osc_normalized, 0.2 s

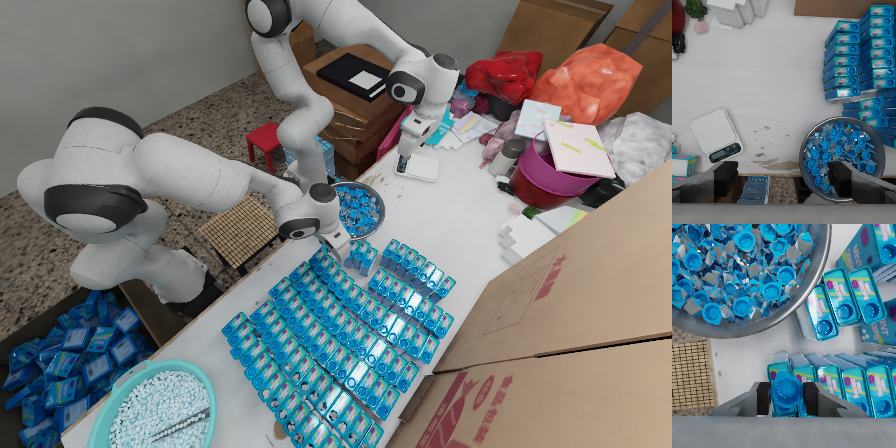R 318 91 157, 0 -1 -100, 99 -11 0, 28. L 360 491 341, -1 -2 -100, 2 -100 2, 78. Camera 623 -193 957, -36 39 -85, 74 68 0

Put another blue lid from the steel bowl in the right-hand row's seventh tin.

[0.067, -0.165, -0.005, -0.003, 0.008, -0.042, 0.31, 0.000, 0.000, 0.000, 0.000, 0.000, 0.000, -1.00]
